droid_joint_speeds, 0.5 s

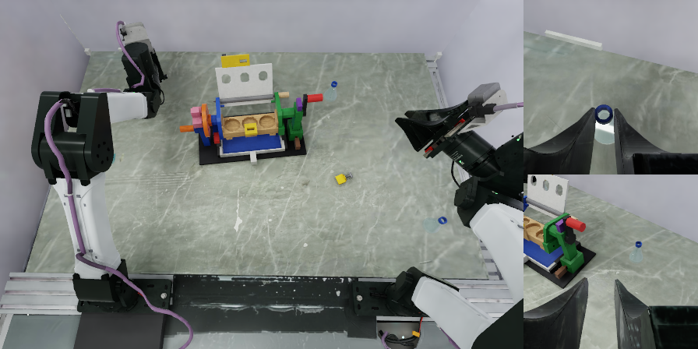R joints -23 68 30 37 -63 -2, 336 -289 234, 78 63 0, 63 -78 1, 24. L joints -2 136 86 35 -19 -5, 632 339 68, 92 30 -25, 31 -95 -1, 17. Camera 1 -1 720, 39 1 -92, 1 -100 0

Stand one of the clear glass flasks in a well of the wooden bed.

[0.00, 0.00, 0.00, 0.00, 0.00, 0.00, 0.73, -0.08, -0.37, 0.04, -0.47, -0.06, -0.02, 1.00]
